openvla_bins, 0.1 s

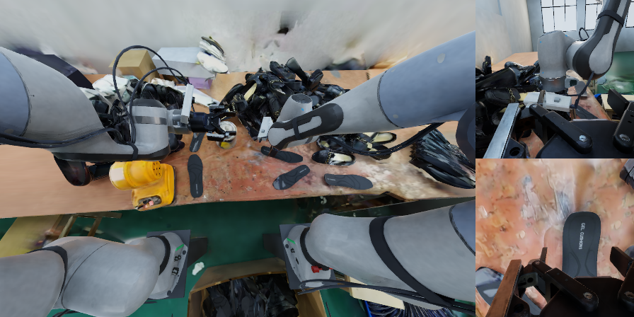R 190 -51 763, -9 46 88, 27 -84 47, 88. L -6 -133 506, 100 0 8, 3 90 -43, 88. Camera 701, 2 -47 -88

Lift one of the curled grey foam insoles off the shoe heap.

128 128 128 128 128 128 255 130 128 128 126 129 126 255
